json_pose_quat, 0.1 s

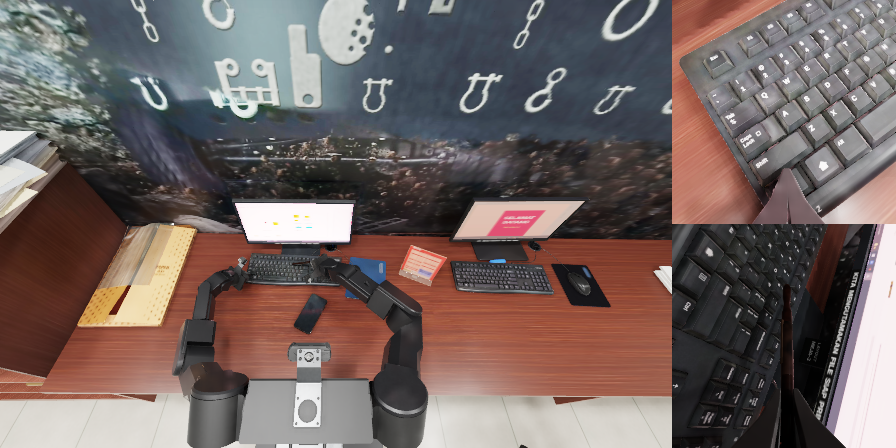R 574 33 97, 58 60 -56, 48 31 82, 7. L 545 331 30, 55 -41 -73, -61 -79 -2, 0. Camera -57 -45 1173, 62 -2 -78, -1 -100 2
{"right": {"position": [0.574, 0.033, 0.097], "rotation": [0.147, 0.383, 0.796, 0.446], "gripper": 0.007}, "left": {"position": [0.545, 0.331, 0.030], "rotation": [0.111, 0.879, -0.305, 0.349], "gripper": 0.000}}

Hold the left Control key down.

{"right": {"position": [0.572, 0.034, 0.088], "rotation": [0.145, 0.383, 0.797, 0.444], "gripper": 0.000}, "left": {"position": [0.538, 0.328, 0.020], "rotation": [0.116, 0.883, -0.307, 0.336]}}
